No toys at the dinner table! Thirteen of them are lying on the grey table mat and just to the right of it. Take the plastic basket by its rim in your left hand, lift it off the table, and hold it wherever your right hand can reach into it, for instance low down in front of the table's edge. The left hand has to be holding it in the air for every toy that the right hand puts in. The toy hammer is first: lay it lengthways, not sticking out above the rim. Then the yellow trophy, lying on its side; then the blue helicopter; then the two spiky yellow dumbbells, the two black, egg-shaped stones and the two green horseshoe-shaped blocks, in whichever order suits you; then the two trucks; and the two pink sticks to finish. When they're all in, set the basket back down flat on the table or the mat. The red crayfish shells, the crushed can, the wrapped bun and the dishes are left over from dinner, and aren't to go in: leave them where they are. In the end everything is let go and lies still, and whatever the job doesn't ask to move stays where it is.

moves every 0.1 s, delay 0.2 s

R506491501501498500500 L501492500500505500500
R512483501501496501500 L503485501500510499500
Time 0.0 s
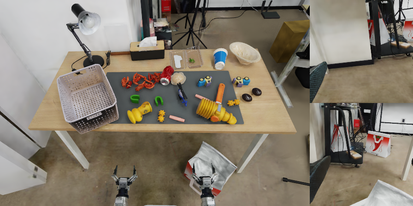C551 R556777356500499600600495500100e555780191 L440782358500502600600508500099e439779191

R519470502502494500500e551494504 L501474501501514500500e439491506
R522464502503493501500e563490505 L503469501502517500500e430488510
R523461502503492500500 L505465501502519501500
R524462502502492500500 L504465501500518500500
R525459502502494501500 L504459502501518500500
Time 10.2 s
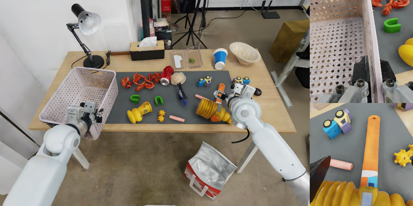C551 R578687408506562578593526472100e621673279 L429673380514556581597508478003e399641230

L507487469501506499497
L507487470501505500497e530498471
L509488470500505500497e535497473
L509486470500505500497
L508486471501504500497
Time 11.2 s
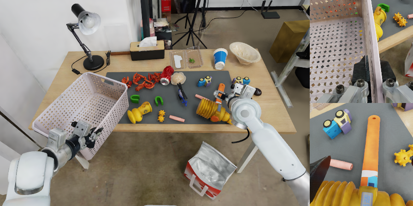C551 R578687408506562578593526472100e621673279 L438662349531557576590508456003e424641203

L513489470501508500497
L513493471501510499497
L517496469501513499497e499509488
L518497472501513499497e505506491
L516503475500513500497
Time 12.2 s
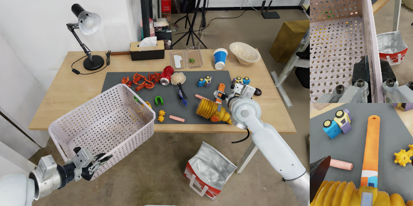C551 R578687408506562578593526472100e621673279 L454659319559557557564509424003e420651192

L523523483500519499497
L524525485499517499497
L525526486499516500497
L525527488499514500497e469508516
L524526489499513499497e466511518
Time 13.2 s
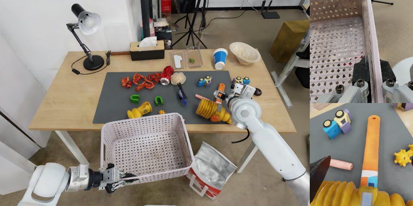C551 R578687408506562578593526472100e621673279 L478685305580557517514510402003e394657205

L525527494499506499497
L525526494499505499497
L525527495499505499497e492495521
L524527496499504499497e492495523
L524527496499504499497
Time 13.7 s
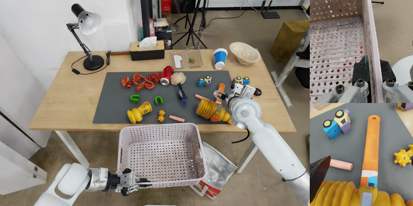C551 R578687408506562578593526472100e621673279 L490699303581557510505510401003e388656214

L525526496499504499497
L522524496498503500497
L515516496
L512513497e499495515
L512512498499502499497e499496517
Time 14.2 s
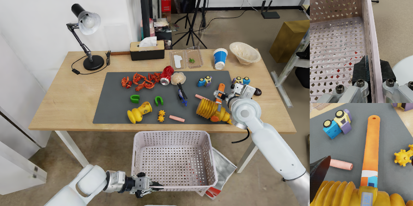C551 R578687408506562578593526472100e621673279 L501711303582558506500510401003e388651225

L512511497499503499497
L510509498
L507507498
L506506498
L507505499
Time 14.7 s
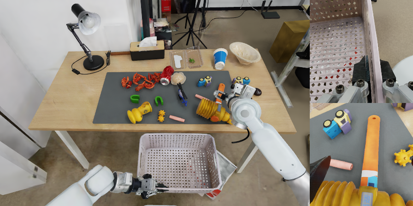C551 R578687408506562578593526472100e621673279 L505717303582558504498510401003e388649231

L507505498
L506505498499501499497
L505503498
L503501499
L502500499
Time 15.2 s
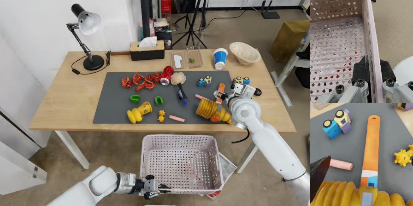C551 R578687408506562578593526472100e621673279 L508720303582558503497510401003e390647235

L502500499
L502500499
L502499499
L501499499
hold
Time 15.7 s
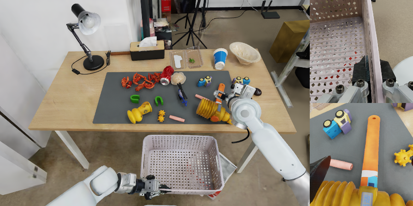C551 R578687408506562578593526472100e621673279 L508720303582557503497510401003e390646235

hold
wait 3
R500514507496501501472
R499527514493502503472
R499530514493501503480
R500528514494501503469
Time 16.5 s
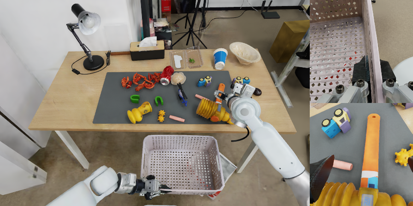C551 R578690410506564576592527471085e620673281 L509720302582557503497510401003e390646235

R498529515494501503474
R497531515494501503482
R497526513495501502493
R497522512496500501500
R497512507498500500460
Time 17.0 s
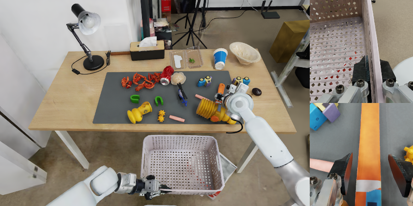C551 R578705417504573569590528466047e618677290 L508720302582557503497509401003e390646235

R499504502499500500460e500507505
R499500500500500500466e501506503
R498500500500500501472
R499500500500500500473
R499500500500500500473
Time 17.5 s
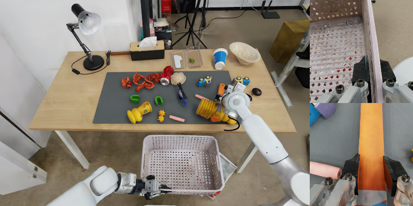C551 R577710419504575567590527465027e617679294 L508720302582557503497509401003e390646235

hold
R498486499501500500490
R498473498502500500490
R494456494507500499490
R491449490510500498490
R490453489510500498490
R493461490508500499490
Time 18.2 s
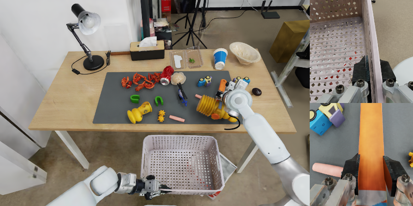C551 R576698418505571571590528466027e616678293 L508720302582557503497509401003e390646235

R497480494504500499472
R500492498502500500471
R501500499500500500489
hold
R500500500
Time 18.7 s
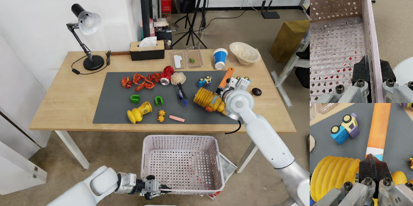C551 R573686415506564577590530469000e617675290 L508720302582557503497509401003e390646235

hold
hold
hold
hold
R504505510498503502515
